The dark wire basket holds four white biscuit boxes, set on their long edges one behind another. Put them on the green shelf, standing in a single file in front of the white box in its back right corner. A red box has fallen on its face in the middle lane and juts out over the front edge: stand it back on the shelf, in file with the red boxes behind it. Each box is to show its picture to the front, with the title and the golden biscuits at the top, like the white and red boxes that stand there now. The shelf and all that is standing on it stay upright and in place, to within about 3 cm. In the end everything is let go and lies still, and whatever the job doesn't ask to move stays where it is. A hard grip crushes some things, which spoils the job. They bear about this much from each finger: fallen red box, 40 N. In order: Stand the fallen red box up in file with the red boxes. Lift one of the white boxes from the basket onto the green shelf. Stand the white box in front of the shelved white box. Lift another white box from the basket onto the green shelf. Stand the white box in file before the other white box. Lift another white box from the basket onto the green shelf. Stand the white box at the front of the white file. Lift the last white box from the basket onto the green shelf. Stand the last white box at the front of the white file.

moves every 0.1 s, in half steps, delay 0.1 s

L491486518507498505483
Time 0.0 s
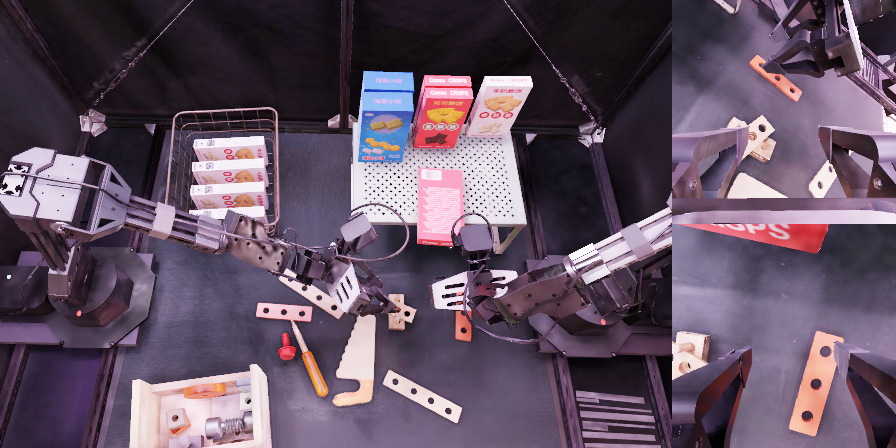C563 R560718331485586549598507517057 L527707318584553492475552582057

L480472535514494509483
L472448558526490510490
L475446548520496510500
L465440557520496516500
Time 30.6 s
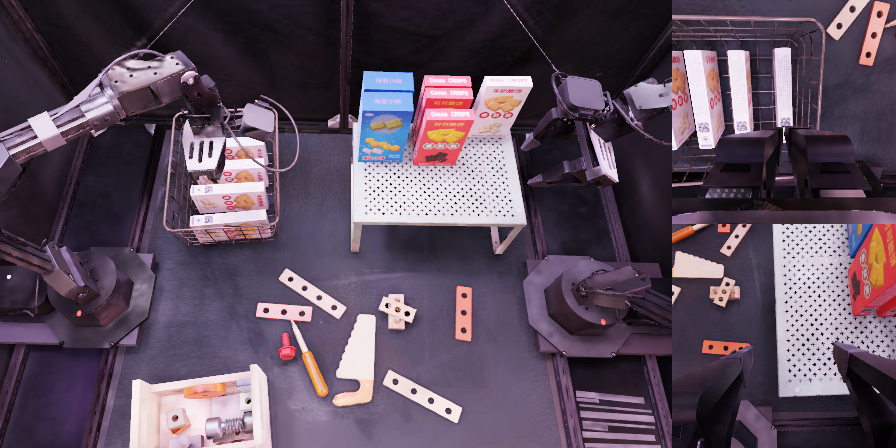C563 R575655356433574499501502600056 L454679365513599489495511599000

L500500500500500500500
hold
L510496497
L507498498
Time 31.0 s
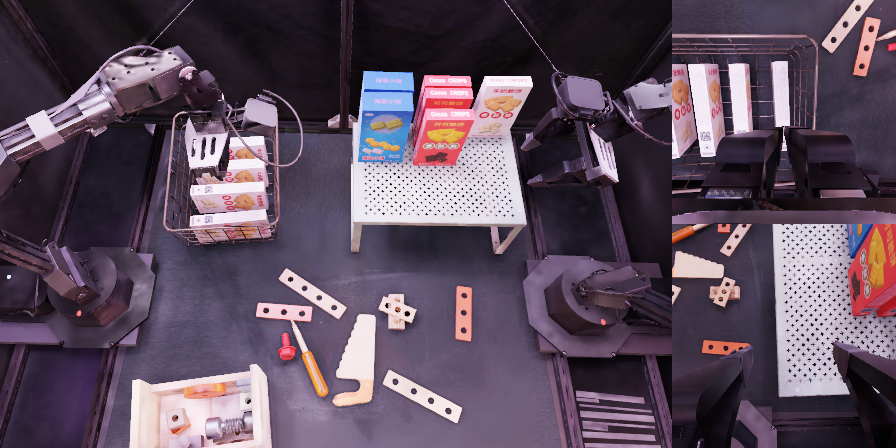C563 R575655356433574499501502600056 L454679365513599489495511599000

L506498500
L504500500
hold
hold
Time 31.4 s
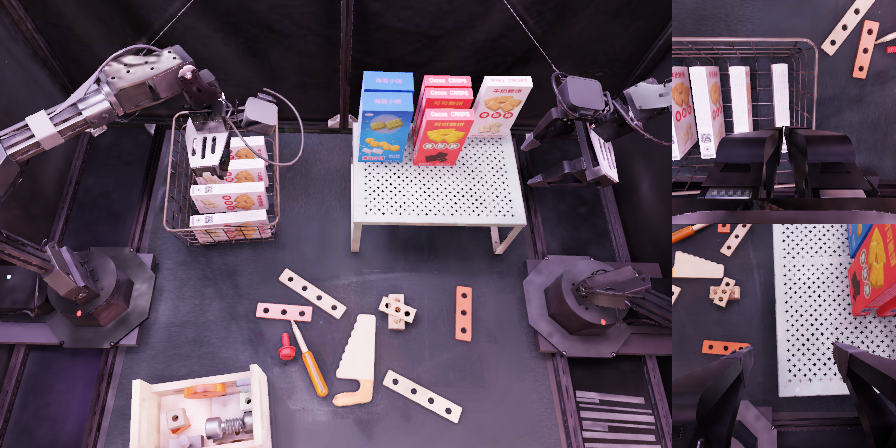C563 R575655356433574499501502600056 L454679365514599490495511599000

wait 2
L493520497497500503538
L487542495493498506538
L479560492491498512527
L472570494491498514508
L468574494488498515500
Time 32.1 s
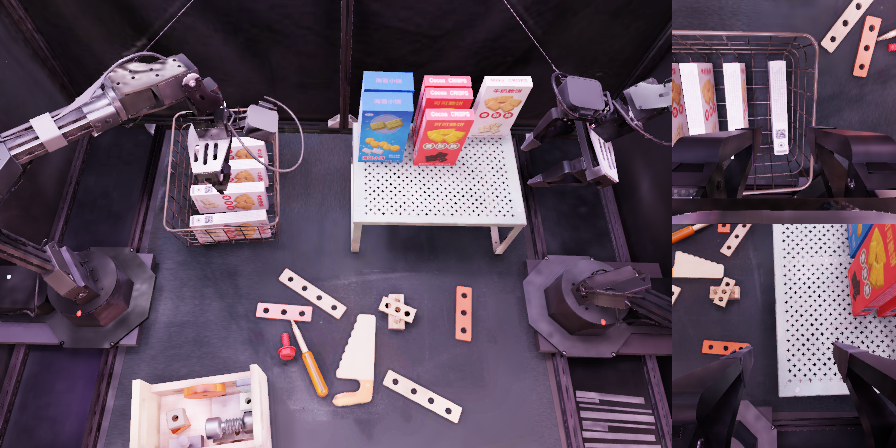C563 R575655356433574499501502600056 L453685364511599487493514599037

L469574492488498515500
L469574491488496515500
L469574491489498513500
L471574493489498511500
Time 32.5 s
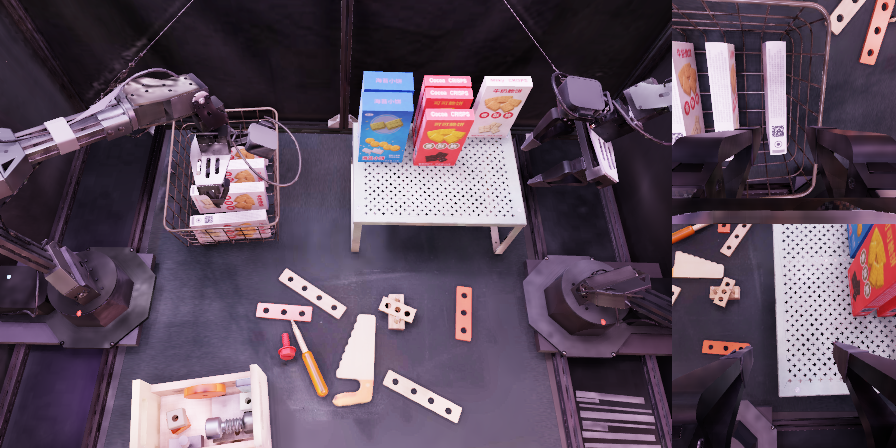C563 R575655356433574499501502600056 L449697363505598481491519598037

L475574493492498510500
L479576492493498508500
L483574494495500507500
L485552494496500505500
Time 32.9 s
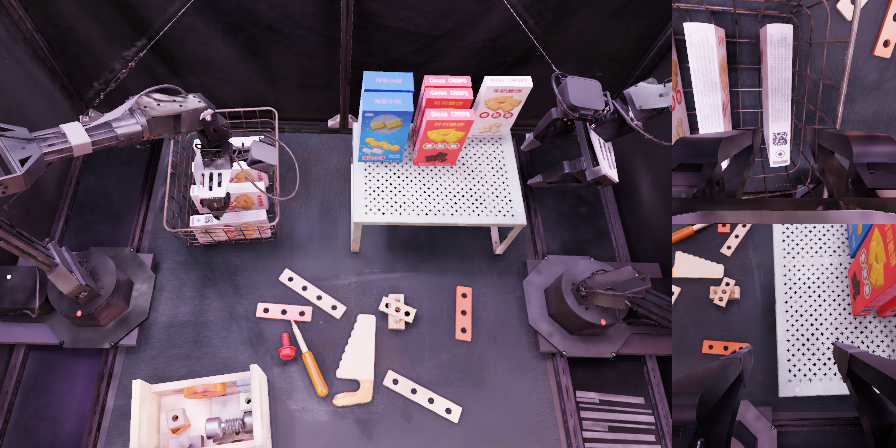C563 R575655356433574499501502600056 L447707362502598479489521597037

L487546495
L487546495
L487546495
L485536494
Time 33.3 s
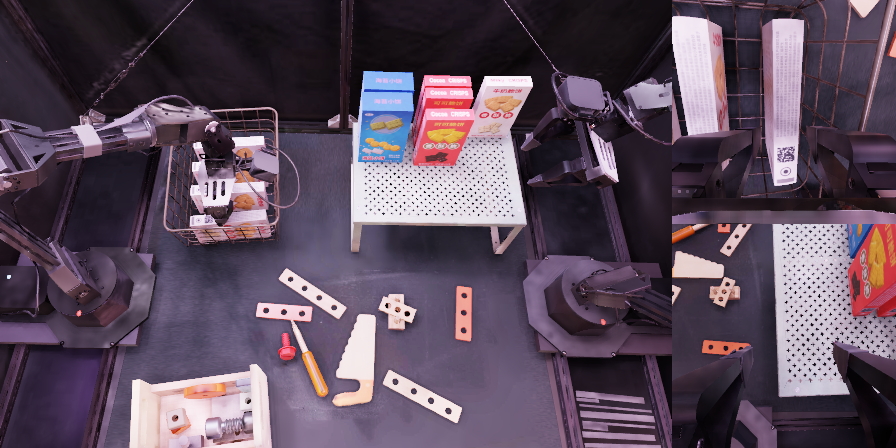C563 R575655356433574499501502600056 L447714362502598479489521597037

L486532492
L485530494
L485528494
L487526495
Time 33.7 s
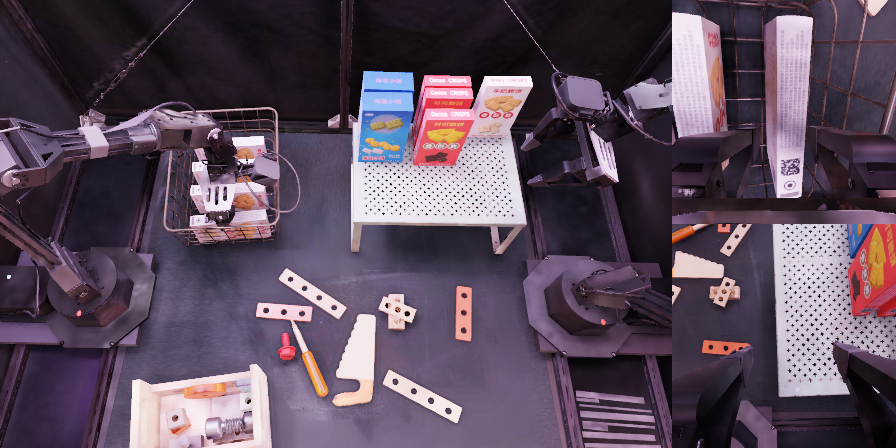C563 R575655356433574499501502600056 L447718362502598479489521597037

L486526492
L486526492
L486520492496500505500
L486514492496500505500
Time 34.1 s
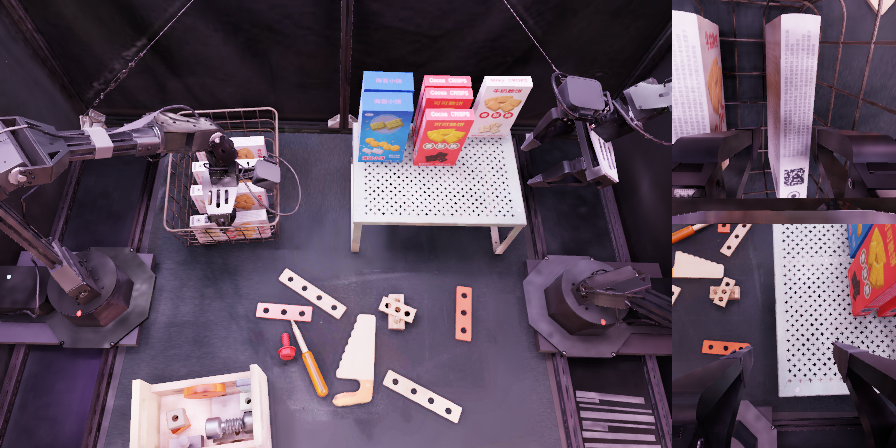C563 R575655356433574499501502600056 L447721362502598479489522597037

L486512492
L488508493497500503463
L486508492497500503463
L489508496497502503477
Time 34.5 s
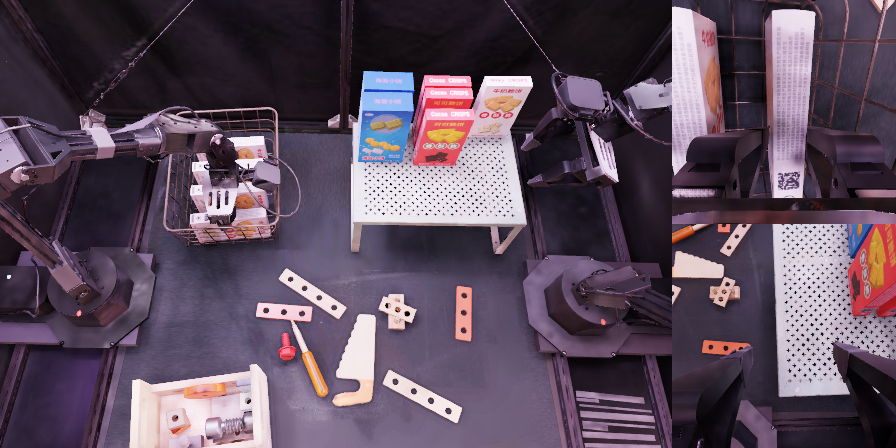C563 R575655356433574499501502600056 L446721362502598478489522597021

L489506494499502504479
L491506495499502504480
L491506495499500504480
L493504495
L491504495
L493504495
L493504495
L493506495
L494504493
L491504495
L493504495
L491504495
L491504495
L494504493
L493504495
L493504495
L491506495
L493504495
L493478495
L493452495
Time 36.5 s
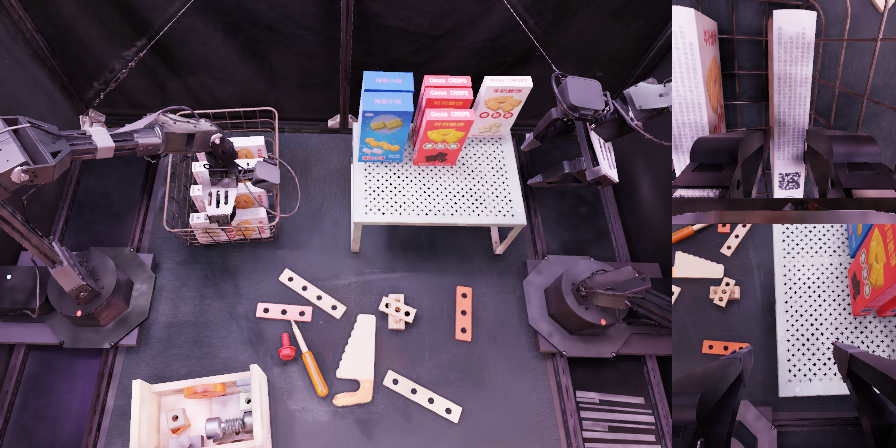C563 R575655356433574499501502600056 L445721362500597477489522597021

L499410497
L509376505
L514360509505500493490
L512356507505500493490
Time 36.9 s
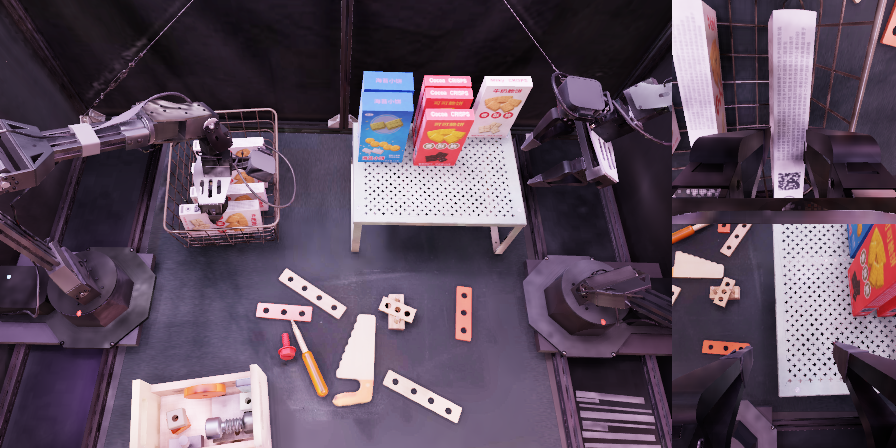C563 R575655356433574499501502600056 L444705361498597475488524596021

L530358505505500487490
L544360502505500481490
L572382495508502469490
L593400492509502459490
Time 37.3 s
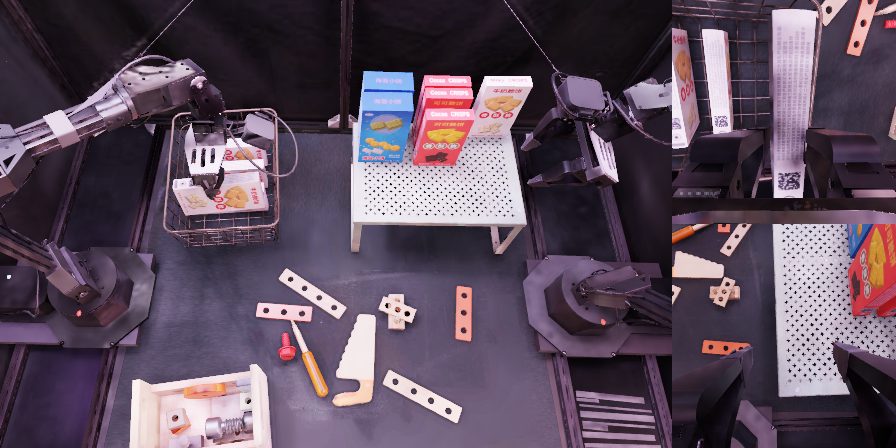C563 R575655356433574499501502600056 L449686362504597477489524597021

L602428491511502455490
L599448493511500455490
L578462493509500465490
L578464493509500465490
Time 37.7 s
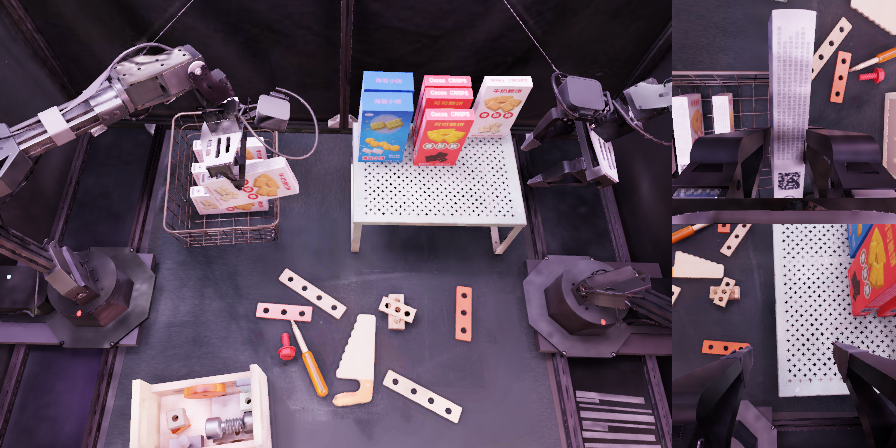C563 R575655356433574499501502600056 L465678361527595481495521598021

L586466494508500462490
L582468493507500464490
L584472493507502464490
L591474492506502466490
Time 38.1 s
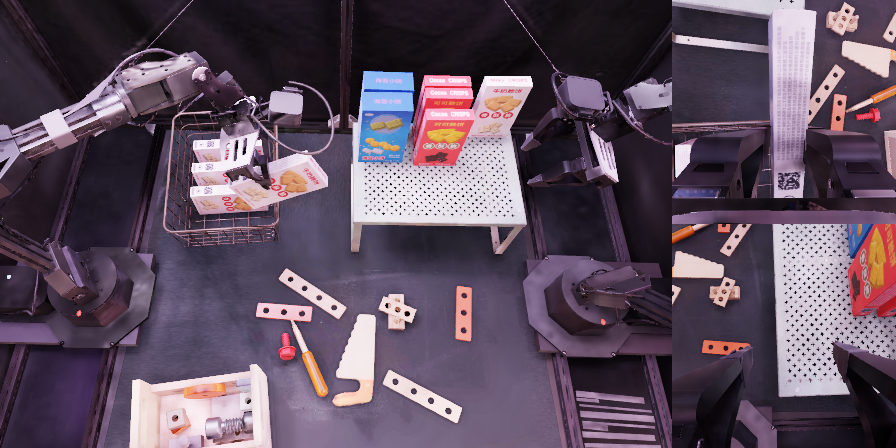C563 R575655356433574499501502600056 L476676360542590484498518598021

L593476490506502466490
L596476489508502467490
L598472490508500467490
L598472490506500468490
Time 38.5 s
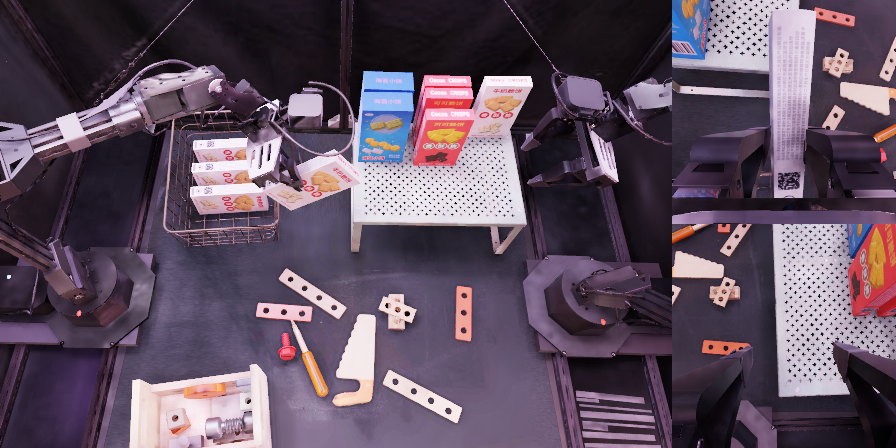C563 R575655356433574499501502600056 L491675359556582487501515599021

L571472493505502476490
L571472493505502476490
L582470493505500474490
L595470491507500471490
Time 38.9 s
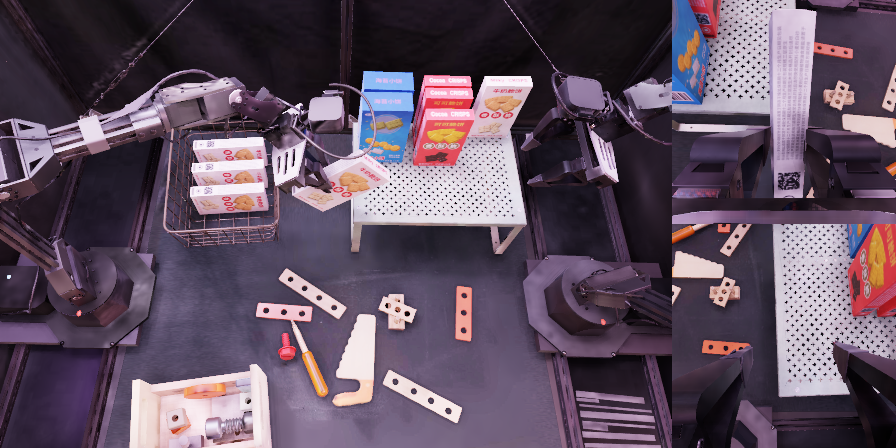C563 R575655356433574499501502600056 L505675359566574489503512599021

L569470492505502476490
L569468492505502476490
L580466492505500474490
L593466490504500472490
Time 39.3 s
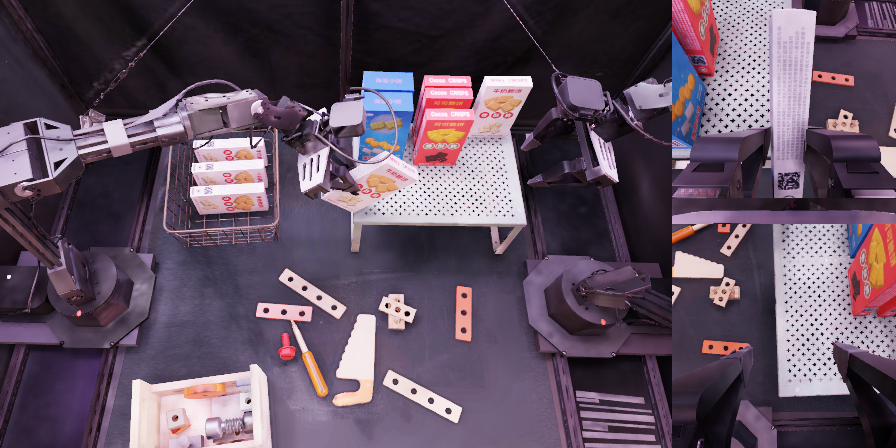C563 R575655356433574499501502600056 L515675358572568490505510599021

L570466486505502476490
L570464490504500478490
L579464494504500478490
L591464492504500478490
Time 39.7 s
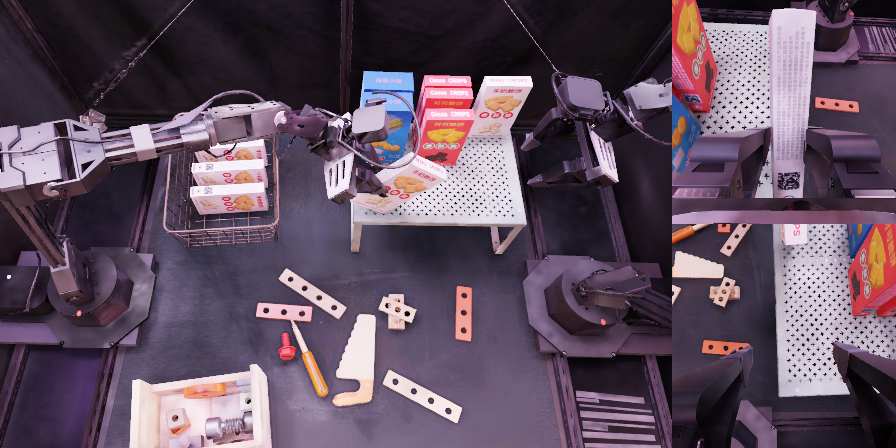C563 R575655356433574499501502600056 L527675357579561491506507600021

L566464489503500482490
L568462489504500484490
L578460491503500486490
L591460492503500486490
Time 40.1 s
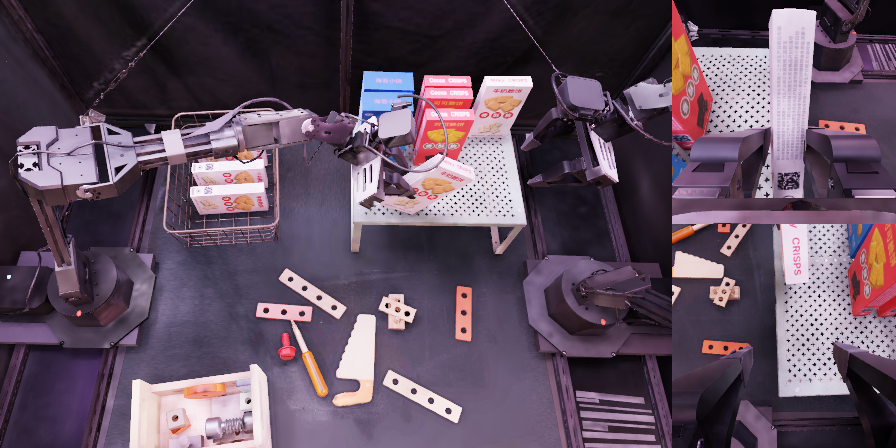C563 R575655356433574499501502600056 L539676357582557492506506600021

L566460491502502488490
L559460490502502490490
L562456494502500490490
L562458494502500490490
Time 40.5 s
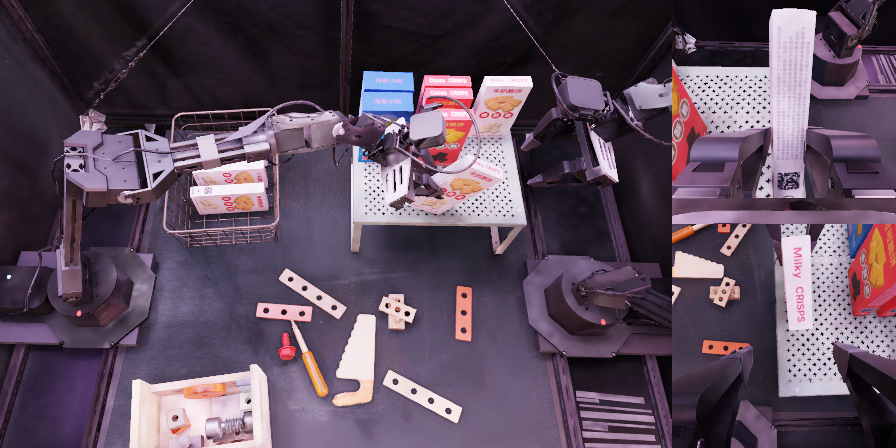C563 R575655356433574499501502600056 L551676357583555492506505600021

L553458490501502492490
L542456490501502492490
L535458492503500493490
L531456492504500491490
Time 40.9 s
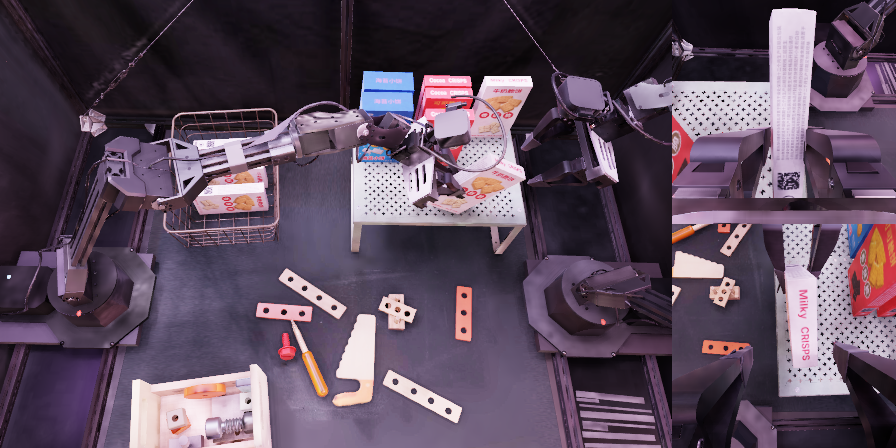C563 R575655356433574499501502600056 L559676357583556492506506600021

L527458491504502491490
L523456490502502490490
L521458491501500492490
L521456489501500492490
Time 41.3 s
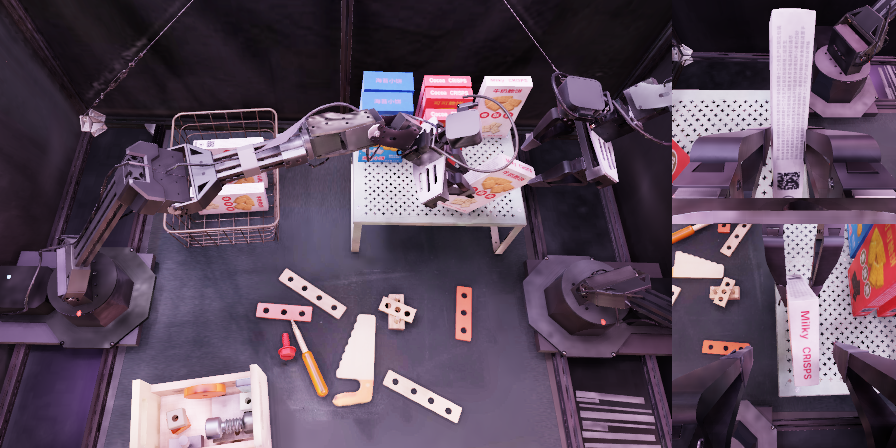C563 R575655356433574499501502600056 L563676357583555492506505600021

L519456488501500492490
L514456486502502490490
L509456488502502490490
L507458488501500492490
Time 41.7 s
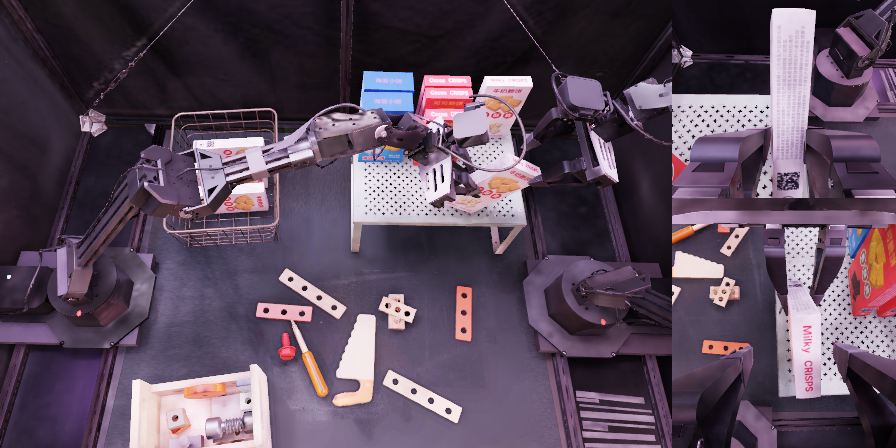C563 R575655356433574499501502600056 L565676357583555492506505600021

L504456489501500492490
L504456489501502492490
L502456488503502493490
L502462488501500492490
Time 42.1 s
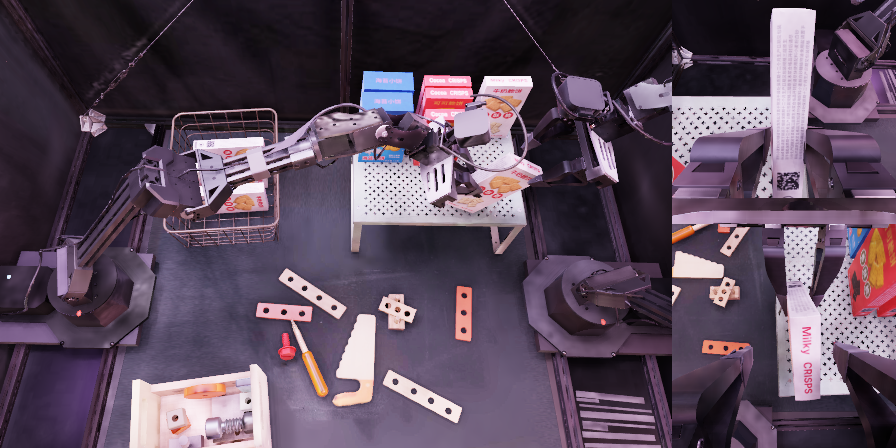C563 R575655356433574499501502600056 L565675357583555492506505600021

L500472494500500494490
L498474499
L497476501
L497478503
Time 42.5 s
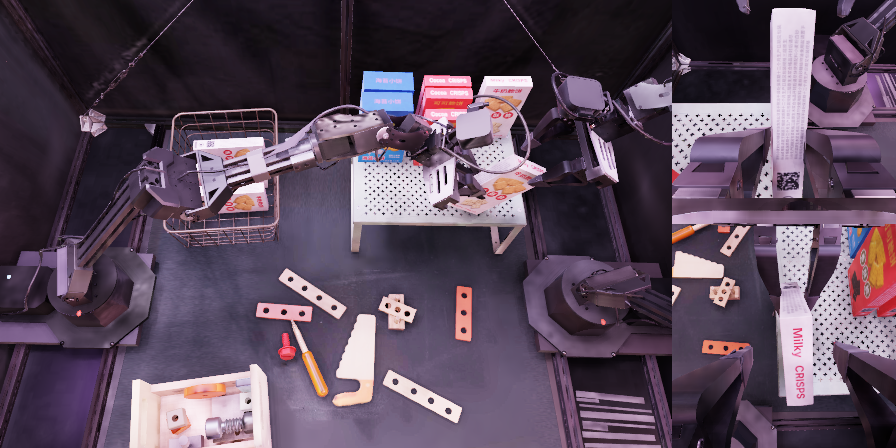C563 R575655356433574499501502600056 L566674355584553492507505600021

L496484505
L499488504
hold
hold
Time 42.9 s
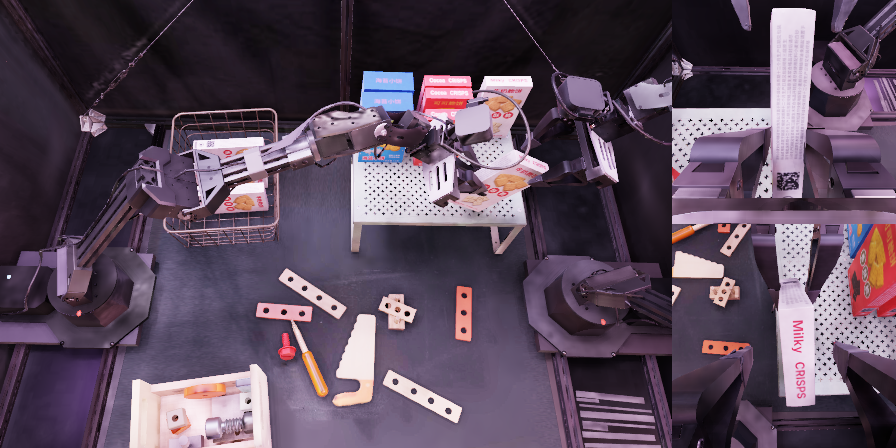C563 R575655356433574499501502600056 L566671355585552492507505600021

hold
hold
R499502502502498501477
R499506502502498501477
R499508502502498501487 L501504503
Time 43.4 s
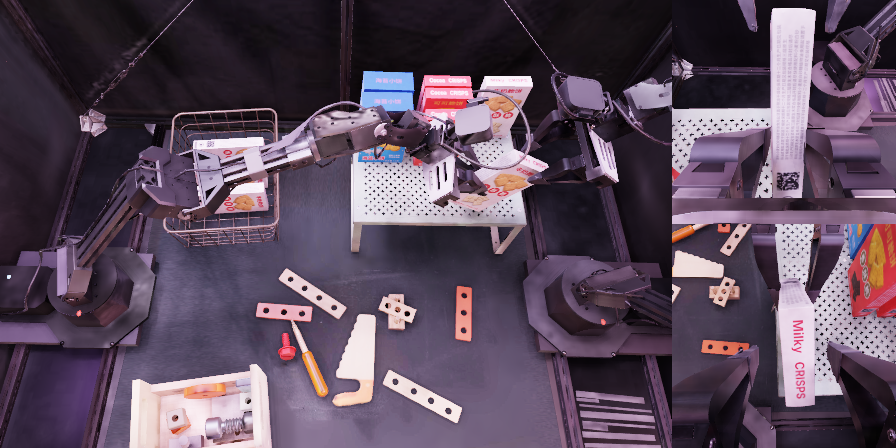C563 R575655357433574499500501600036 L566671355585552492507505600021

R501510503 L501504503
R500510504499500502500 L499504502
R500508504 L499506502
R501510503 L499506502
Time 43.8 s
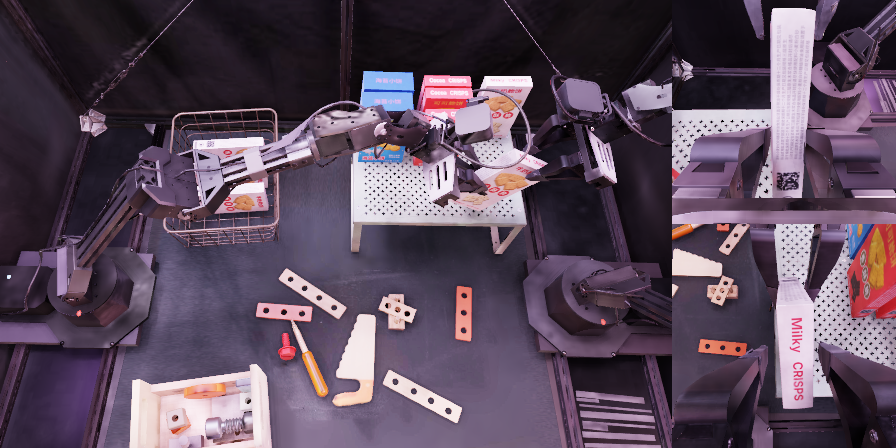C563 R575656357432574499500501600035 L566671355585552492507505600021

R499510502499498502500 L499504502
R501512503 L499504502
R500512504 L500508500
R500512504499500504500 L501504498
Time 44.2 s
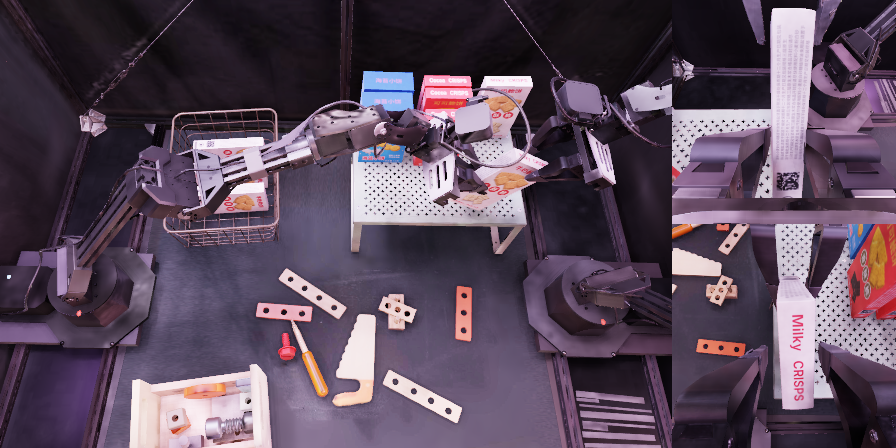C563 R575657357432573499499500600035 L566671356585552492507505600021

R499508502 L500504500
R500506504 L500506496
R499504502 L500506496
hold
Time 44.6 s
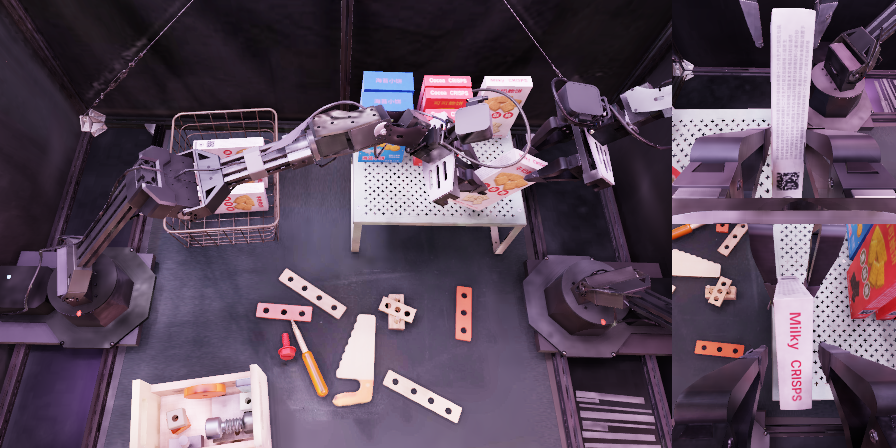C563 R575658358431572499499500600035 L566671356585552492507505600021

R500504500498500499465
R500504500498500499465
R500502500498500499479
R500504500498500499481
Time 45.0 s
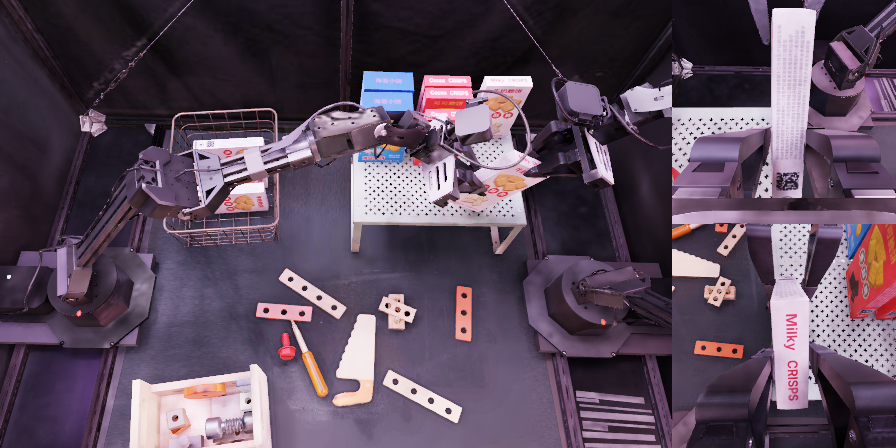C563 R575658358431572499499500600020 L566671355585552492507505600020

R500502500500500500481
R500502500500500500481
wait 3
L499494502
L501498498
L501496498
hold
L500494500
L502496501
L500496500
hold
L502496501
L500496500
hold
L502496501501500498514
L502498501500500500512
L502496501501500498510
L498508499
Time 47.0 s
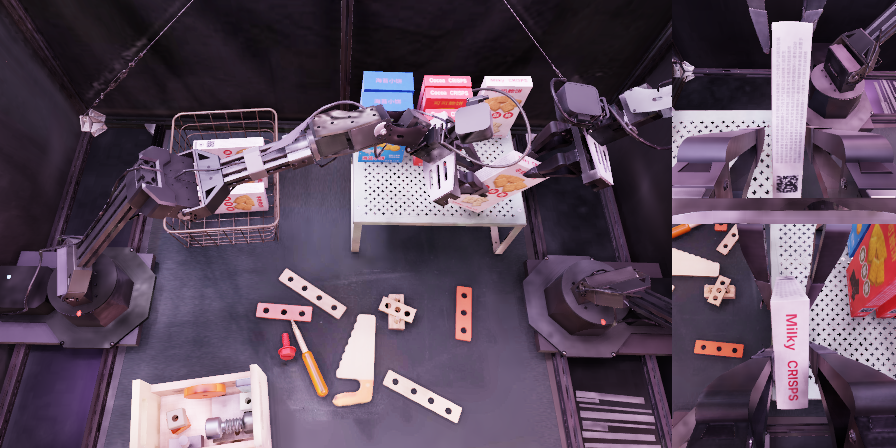C563 R575659358431573499499501600020 L566670355585551492507504600031

L498512499
L496512499
L476492502501500503508
L454476504501500503508
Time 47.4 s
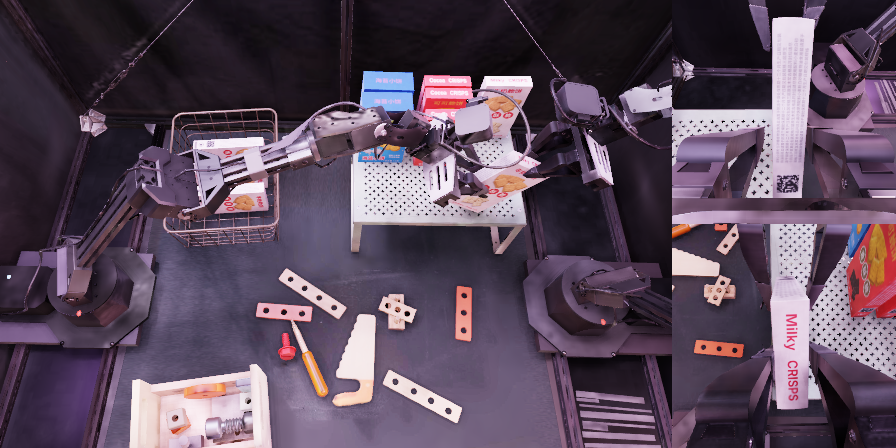C563 R575659358431573499499501600020 L566671355585552492507505600033

L433464507501500503505
L421470511500498504500
L418480514499498508500
L417500511499498513500
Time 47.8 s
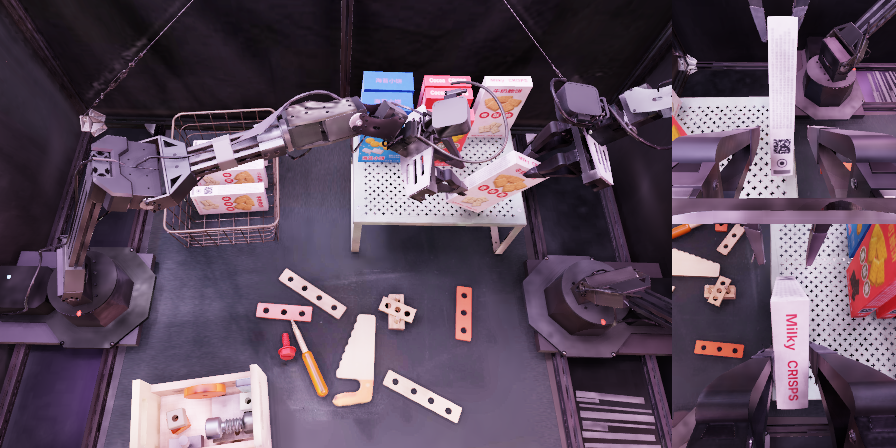C563 R575659358431572499499501600020 L553665355584554492507504600039

L416518507499496519500
L416530507500496523500
L445526505500498517500
L444530507500498517500
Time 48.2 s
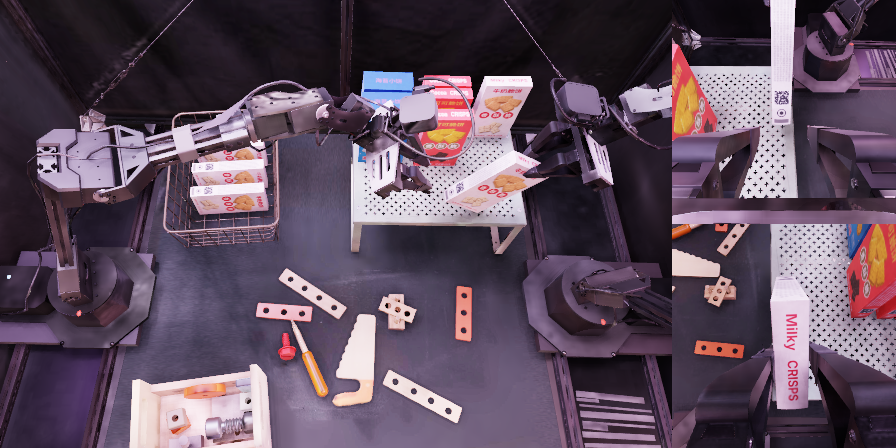C563 R575659358431572499499501600020 L540666355579561493506504600039

L433536507499496521500
L419540506499496525500
L445530505499498519500
L442534506499498519500
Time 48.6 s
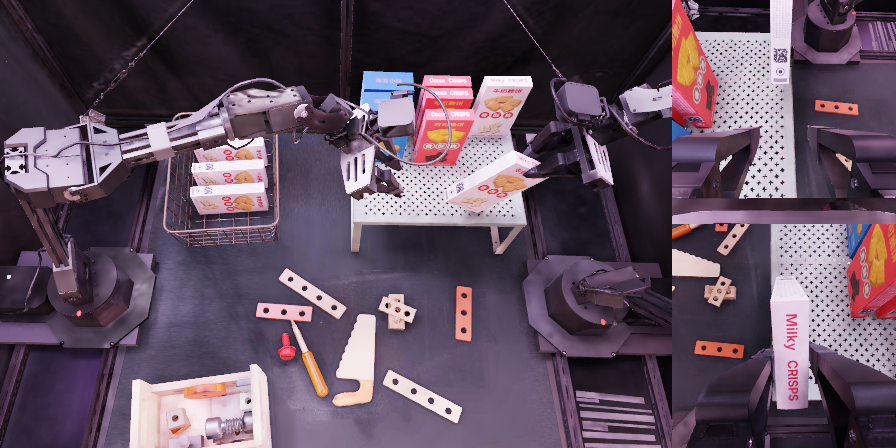C563 R575659358431572499499501600020 L528669355571570494505504600039

L434540505500496522500
L421542506499496525500
L444534507499496519500
L444536507499496519500
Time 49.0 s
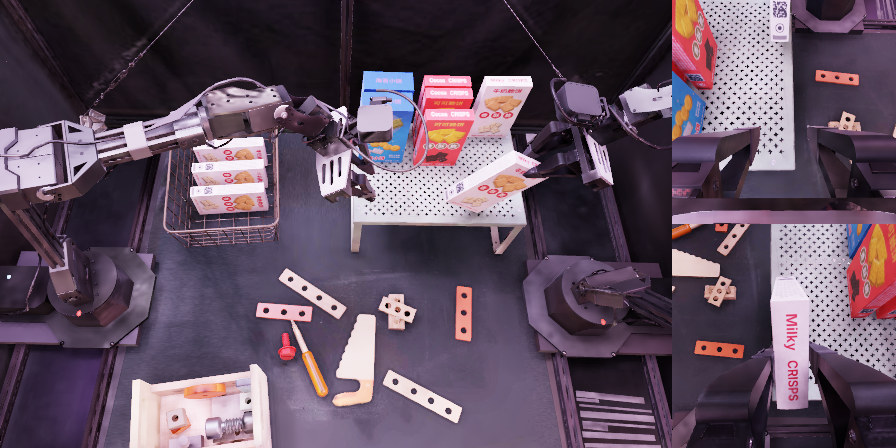C563 R575659358431572499499501600020 L517672355564577495503504600039

L432540504498496523500
L419546504498496527500
L444536507499496519500
L444538507499496521500
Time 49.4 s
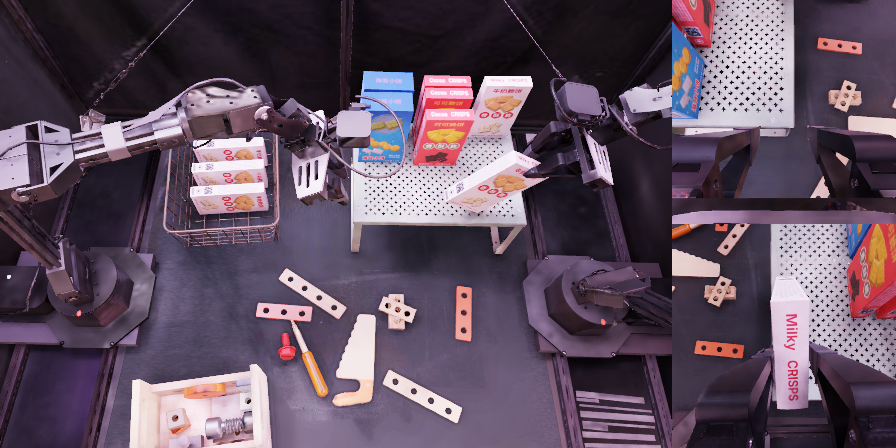C563 R575659358431572499499501600020 L506675355557582496502504600039

L433542507499496525500
L419546506498496527500
L442538506499496521500
L442538506499496521500
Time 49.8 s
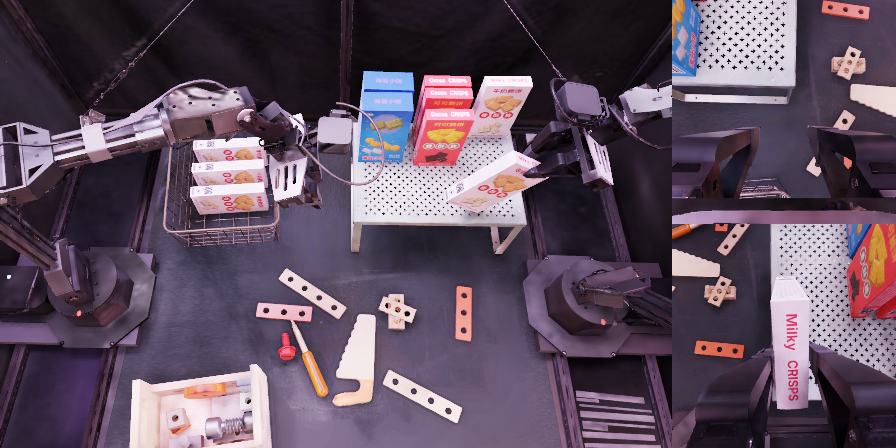C563 R575659358431572499499501600020 L495678355548588496500504600039

L432546504499496525500
L419548504498496527500
L442540506499496521500
L440540505498496523500
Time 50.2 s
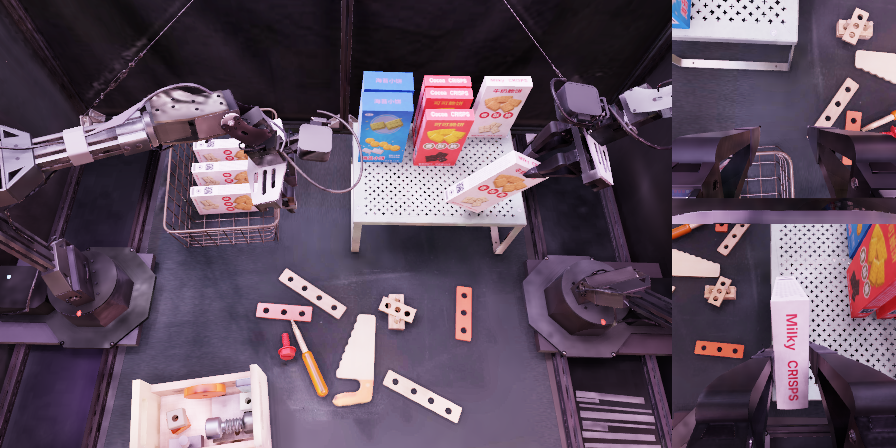C563 R575659358431572499499501600020 L484682355539592497499503600039

L432542504499496525500
L417548505498496529500
L442540506498496523500
L441540503498496523500
